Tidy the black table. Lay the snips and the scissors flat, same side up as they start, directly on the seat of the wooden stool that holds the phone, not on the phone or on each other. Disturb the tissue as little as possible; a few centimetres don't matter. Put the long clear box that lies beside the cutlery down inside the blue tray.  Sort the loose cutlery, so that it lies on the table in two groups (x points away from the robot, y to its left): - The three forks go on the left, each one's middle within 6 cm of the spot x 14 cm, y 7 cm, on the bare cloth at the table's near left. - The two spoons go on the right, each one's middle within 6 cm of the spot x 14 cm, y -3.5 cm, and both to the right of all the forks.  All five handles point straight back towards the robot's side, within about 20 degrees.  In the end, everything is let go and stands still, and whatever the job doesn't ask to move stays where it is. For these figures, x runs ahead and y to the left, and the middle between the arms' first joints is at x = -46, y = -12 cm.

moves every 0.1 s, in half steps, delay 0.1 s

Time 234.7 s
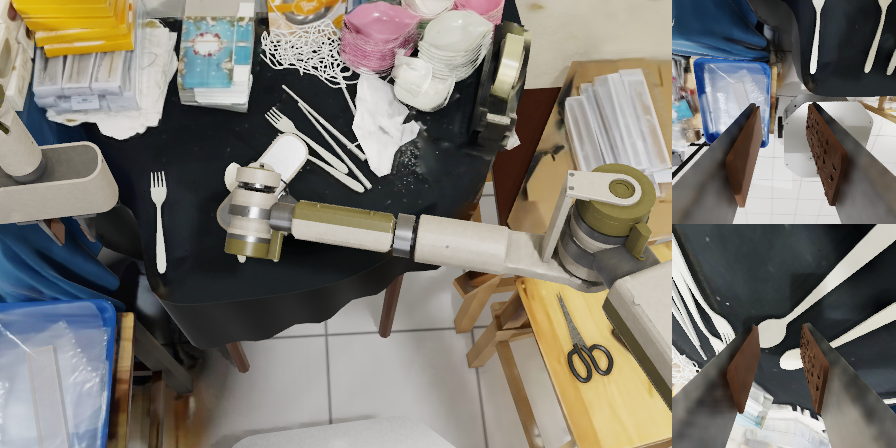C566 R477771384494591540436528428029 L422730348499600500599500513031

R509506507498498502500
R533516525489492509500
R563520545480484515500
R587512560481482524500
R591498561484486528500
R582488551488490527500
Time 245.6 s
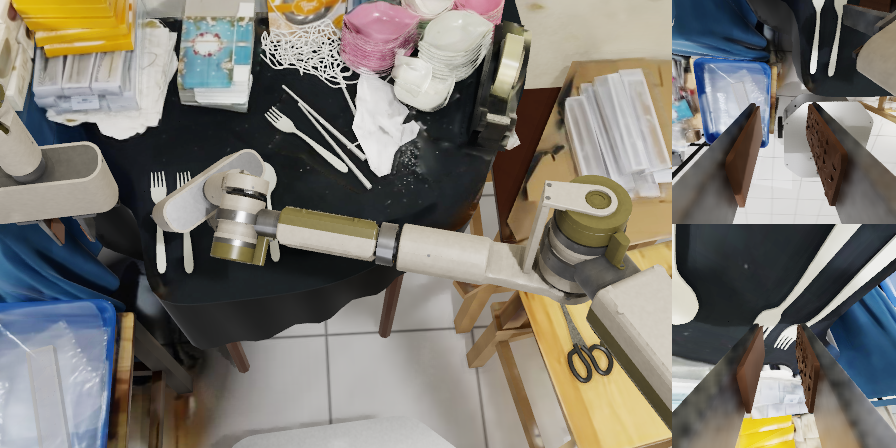C566 R446770381459584536430496429023 L422730348499600500599500513031

R500500500503494496500
hold
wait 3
R522504517498500498500
R575512557497500492500
R638518597494502487500
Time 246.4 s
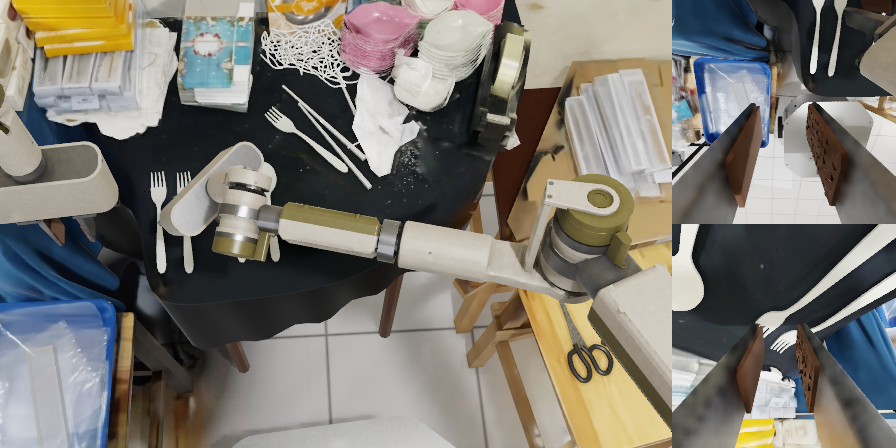C566 R450771383460585534436501423023 L422730348499600500599500513031

R676514617490502486500
R684502614487502490500
R657494590489502494500
R603492556494502497500
R543496524
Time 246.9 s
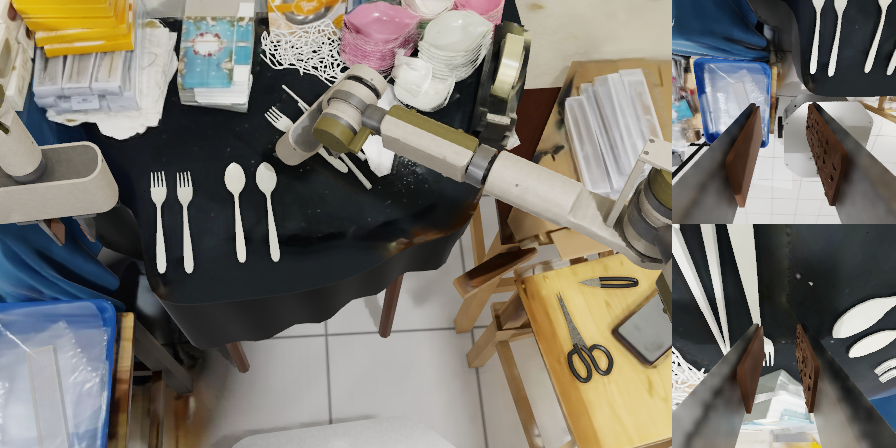C566 R490773409469591526436500423023 L422730348499600500599500513031

R508498503
hold
hold
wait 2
R495506503
R493510505
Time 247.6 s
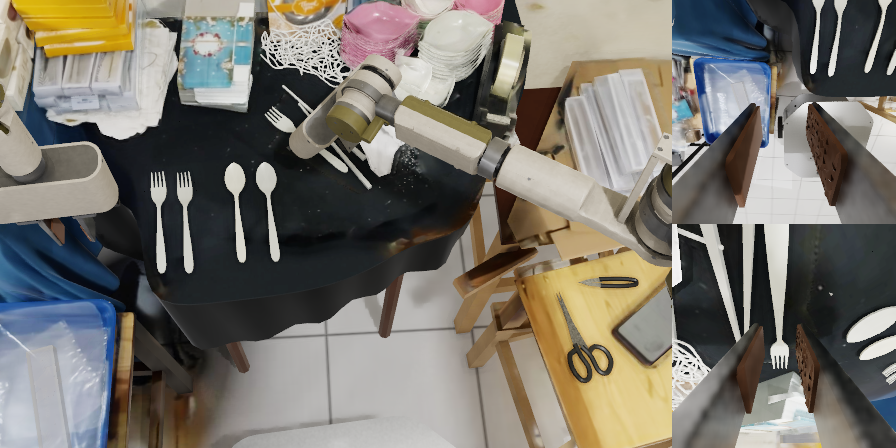C566 R493773410469591526436500423023 L422730348499600500599500513031

R493512505
R495512505
R495510503
R495508503
R495504503
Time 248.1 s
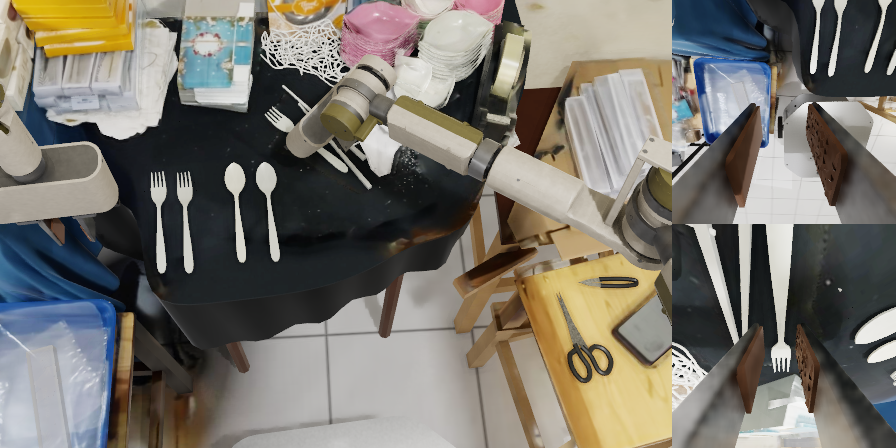C566 R492775411469591526436500423023 L422730348499600500599500513031

R498504502
R498506502
R498508502
R498506502
R498506500
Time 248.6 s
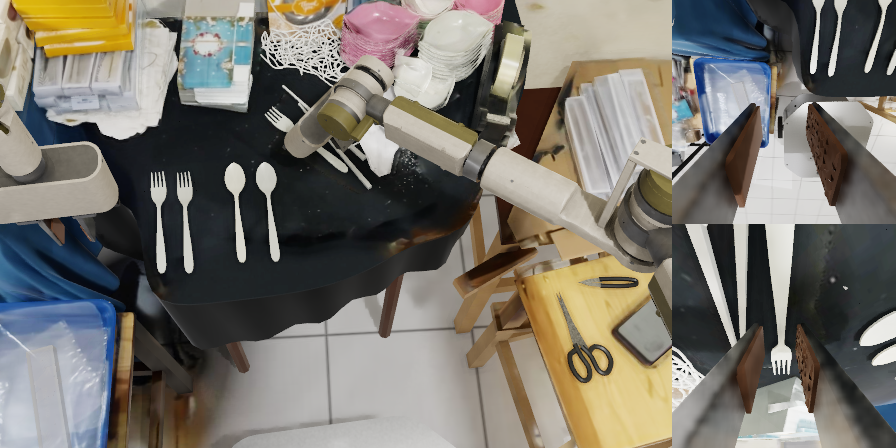C566 R491777412469591526436500423023 L422730348499600500599500513031

R498504502
R498504502
R500504502
R498506500
R498506500
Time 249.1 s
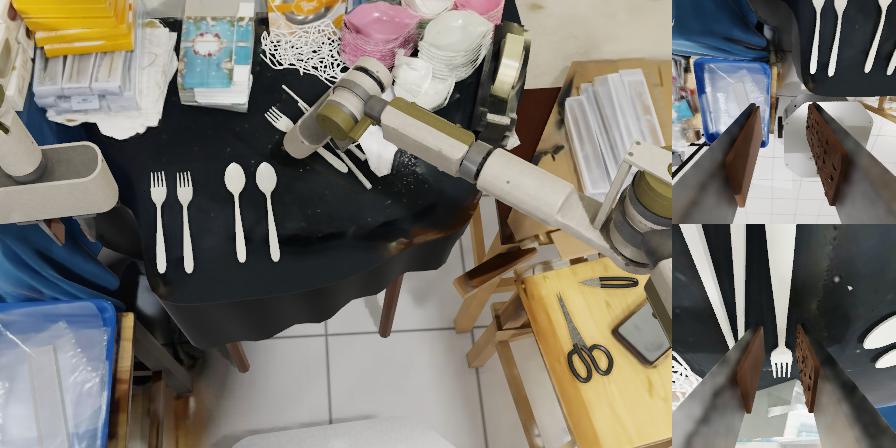C566 R491778412469591526436500423023 L422730348499600500599500513031

R498504500
R500504502
R500504502
R498504502
R498504502
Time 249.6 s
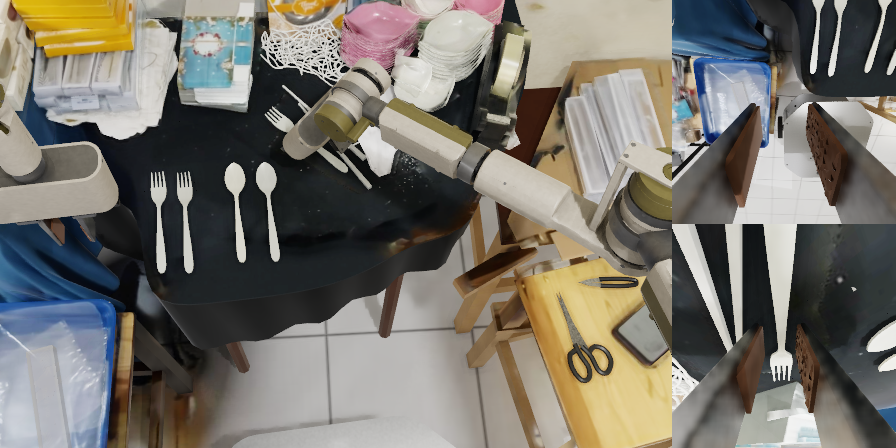C566 R490779413469591526436500423023 L422730348499600500599500513031

hold
hold
hold
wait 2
R500500500500500500477
R500500500500500500477
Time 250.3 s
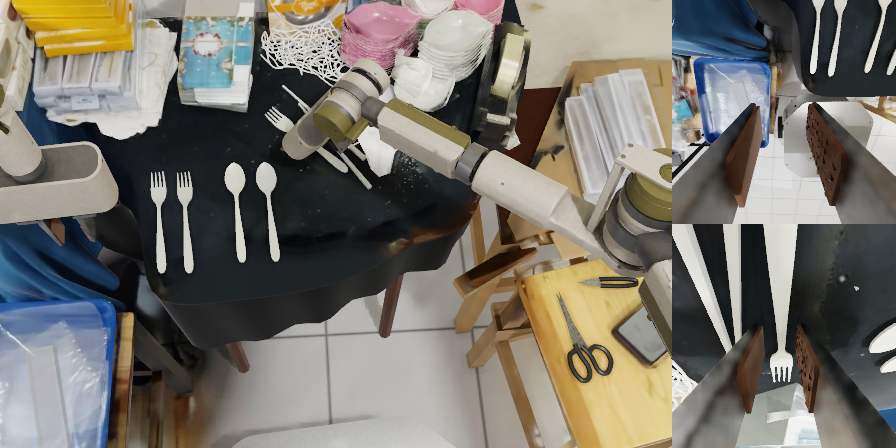C566 R490779413469591526436500423014 L422730348499600500599500513031

R500500500500500500495
R500500500500500500495
R500500500500500500495
R500454500
R500408500
R484406472499516506495
R468424439497530510495
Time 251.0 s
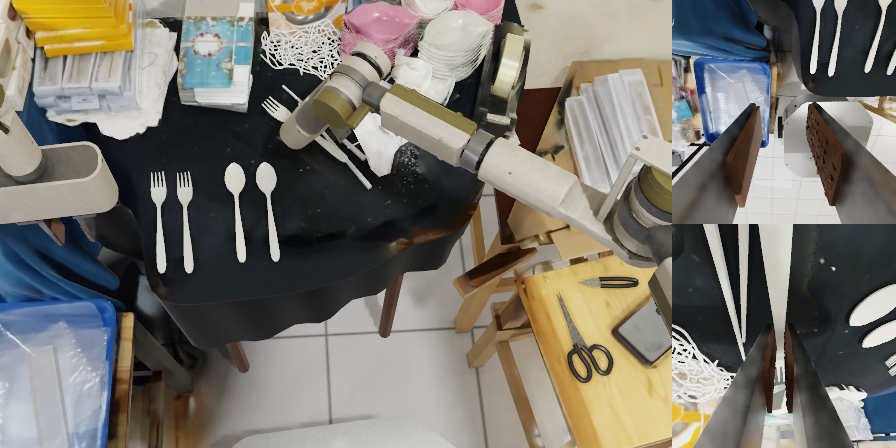C566 R489768411469591526434499425005 L422730348499600500599500513031

R466432427495532509495
R464430426495532509495
R464432426497532510495
R462430426497532510495
R477460459499516506495
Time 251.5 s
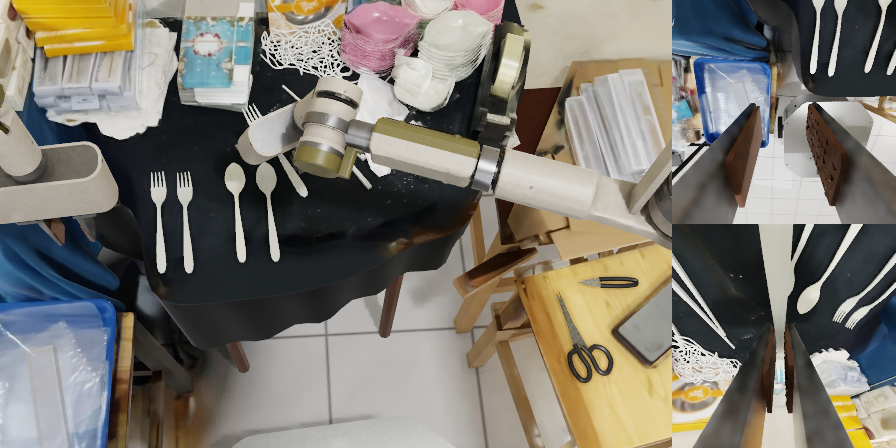C566 R480750392470590531414488450005 L422730348499600500599500513031

R493488491
hold
hold
hold
R490514501498506500495
R462552497495516503495
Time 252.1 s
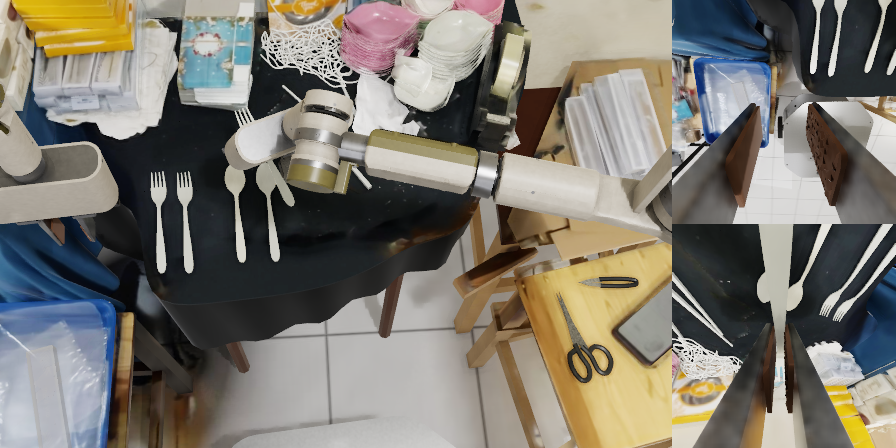C566 R478747389470589533412487455005 L422730348499600500599500513031

R427596484495528507495
R408624463495534509495
R404624447492532511495
R419604443493526509495
R448566455495518505495
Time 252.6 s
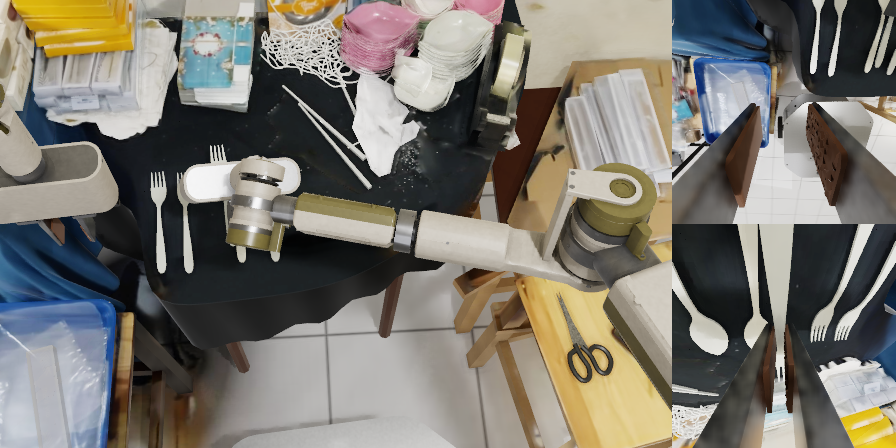C566 R459772383473589537404478481005 L422730348499600500599500513031

R477528477500506502495
R495506495
hold
hold
hold
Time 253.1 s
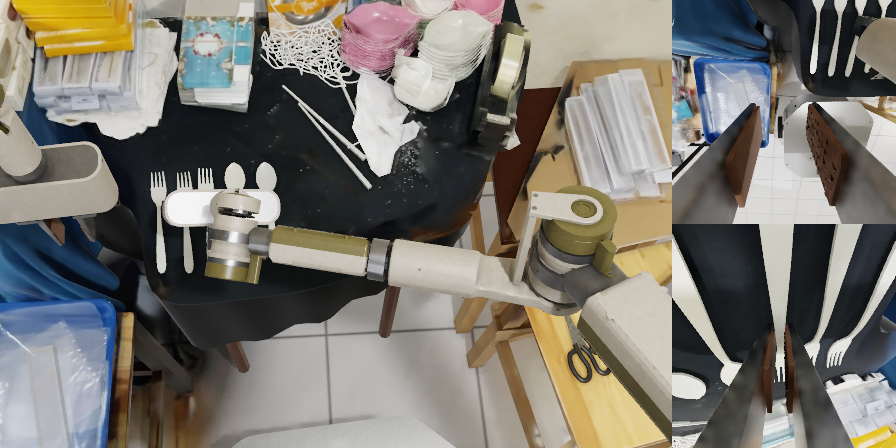C566 R454778378473589538404476486005 L422730348499600500599500513031

R500500500500500500518
R500500500500500500518
R500500500500500500508
hold
hold
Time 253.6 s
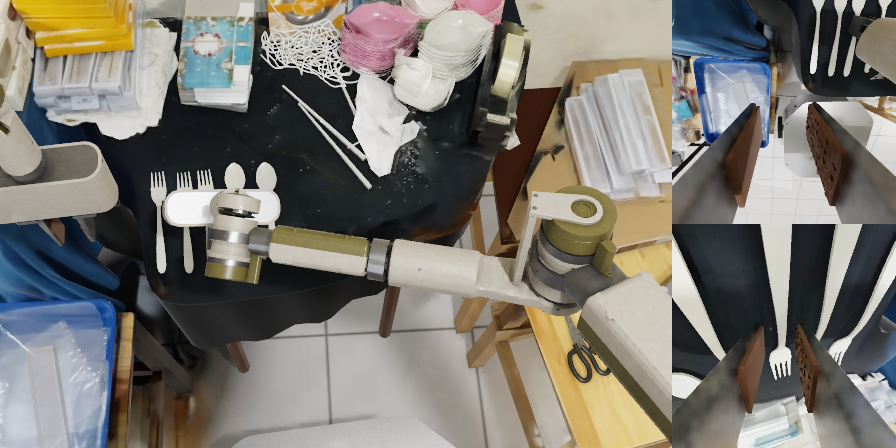C566 R454778378473589538404476486023 L422730348499600500599500513031

hold
R500470500
R500440500
R531430494
R564434489
R580440491
R578438488
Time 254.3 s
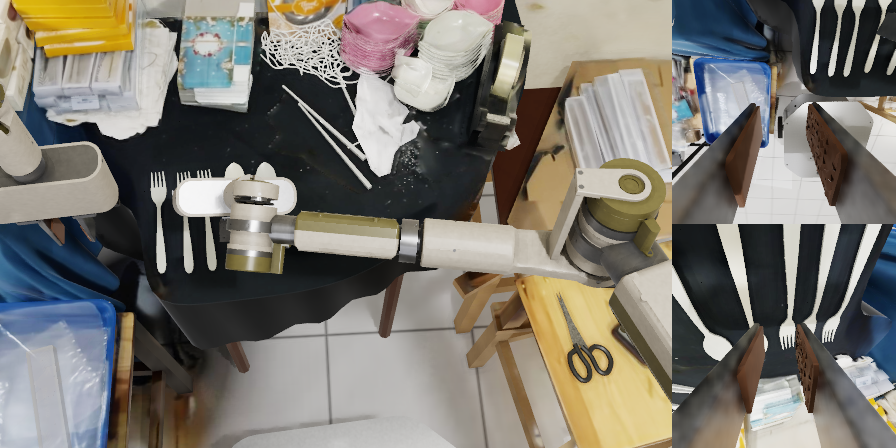C566 R462764376473589538404476486023 L422730348499600500599500513031

R578438488
R578438488
R578438488
R578436488
R579436486
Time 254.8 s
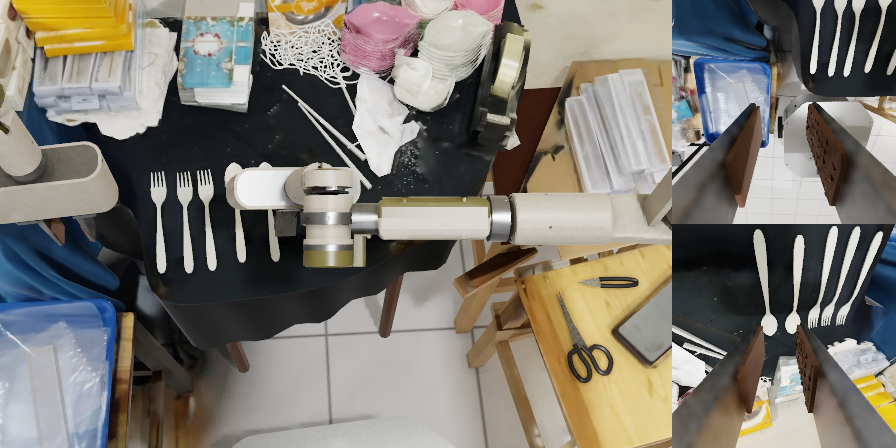C566 R482748371473589537404476486023 L422730348499600500599500513031

R577438486
R576438488
R578436488
R579436486
R577436486
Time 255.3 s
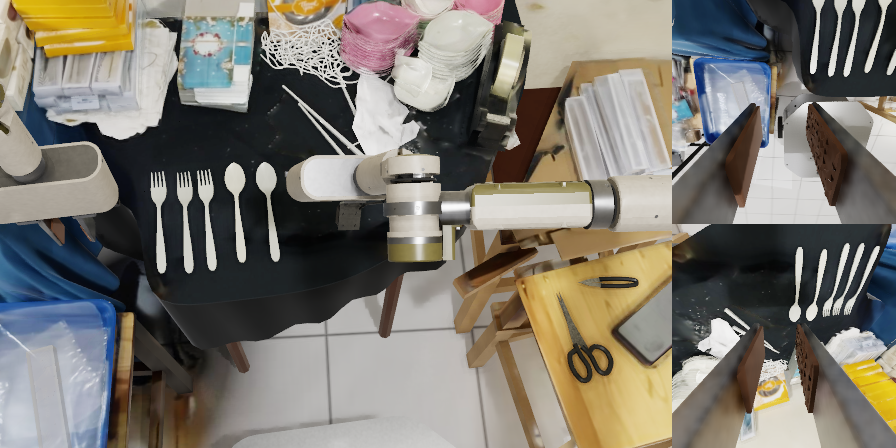C566 R502732367473589537404476486023 L422730348499600500599500513031

R545462494
R514488502
hold
hold
hold
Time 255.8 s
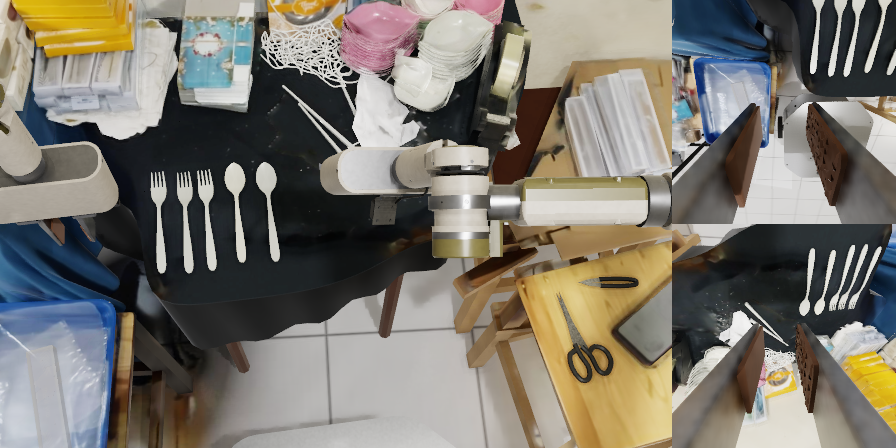C566 R511726366473589538404477487023 L422730348499600500599500513031

hold
hold
hold
hold
hold
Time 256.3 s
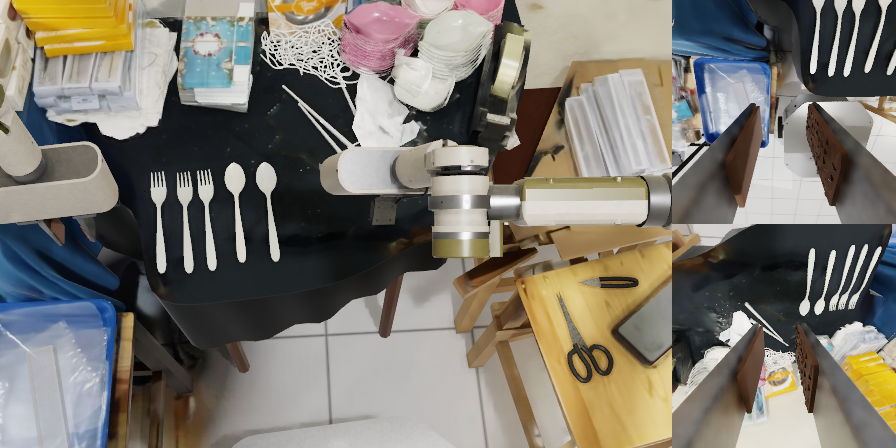C566 R511726366473589538404477487023 L422730348499600500599500513031

hold
hold
hold
hold
hold
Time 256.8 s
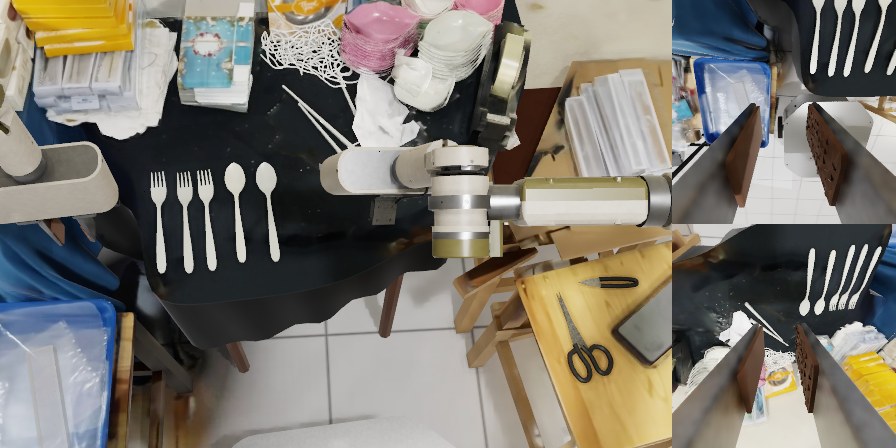C566 R511726366473589538404477487023 L422730348499600500599500513031

done
